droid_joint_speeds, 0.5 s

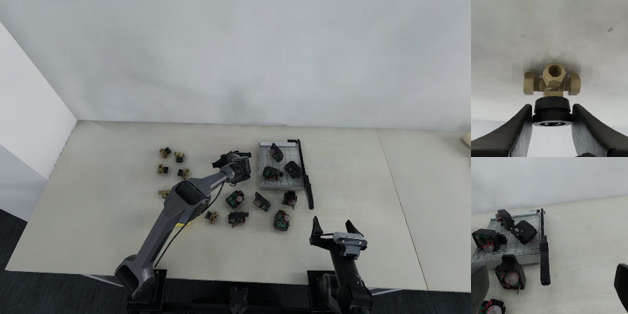R joints -4 1 1 14 19 -6, 179 -293 150, 96 0 -28, -4 -99 -13, 99. L joints -41 142 -106 54 50 86, 503 56 6, 64 28 -72, -38 92 3, 30. Camera -94 -2 937, 54 2 -84, 4 -100 0

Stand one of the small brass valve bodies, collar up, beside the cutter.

[0.00, 0.00, 0.00, 0.00, 0.00, 0.00, 0.00, 0.00, 0.00, 0.01, 0.00, 0.00, -0.01, 0.84]
